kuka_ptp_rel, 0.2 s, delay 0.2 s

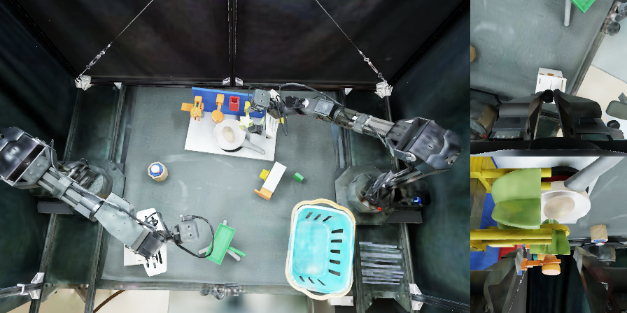R joints -40 1 32 68 27 -86, 217 -55 149, 9 76 -64, -99 12 1, 60. L joints -30 -1 4 -4 90 -48, -183 190 221, -2 8 -100, -96 -29 0, 12. Camera -192 -20 1043, 30 0 -95, 3 -100 1

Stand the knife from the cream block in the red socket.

R: GRIP(61.6)
L: PTP_REL {A1 -1.83, A2 1.55, A3 0.14, A4 8.26, A5 1.97, A6 -0.12}
L: GRIP(0.0)
